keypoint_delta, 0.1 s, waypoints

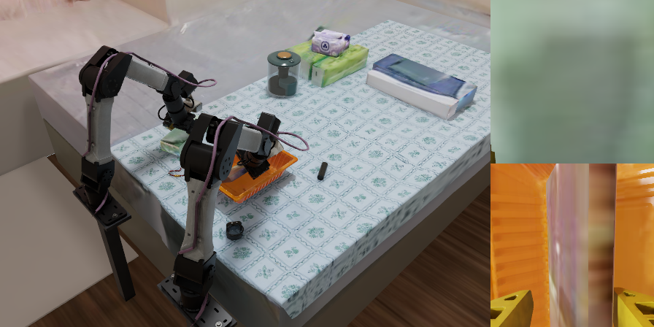R 8 873 1057, -15 77 62, 58 58 -57, 47. L -211 917 1279, 14 95 26, 88 0 -47, 72. Camera 943, 0 64 77, 100 0 0

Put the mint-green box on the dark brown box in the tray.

R494502506519534480535516459 L500500500464500519537500480
